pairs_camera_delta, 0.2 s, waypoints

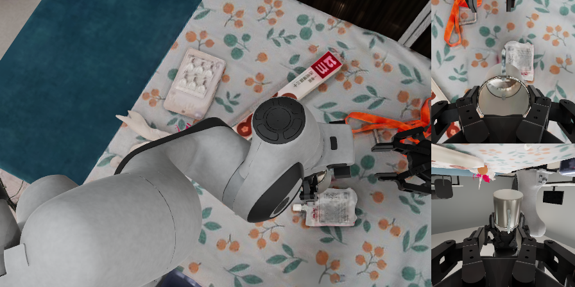R 327 36 947, -100 3 -1, 3 96 -27, 45. L 183 53 931, 31 26 92, 2 96 -28, 64. Camera 1091, 0 -27 -96

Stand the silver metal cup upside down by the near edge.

R: position x=-14 y=+0 z=+0 rotation rx=+0.0 ry=+0.0 rz=+0.0 grip=-1 | L: position x=-14 y=-17 z=+2 rotation rx=+0.3 ry=+2.0 rz=-0.8 grip=-40
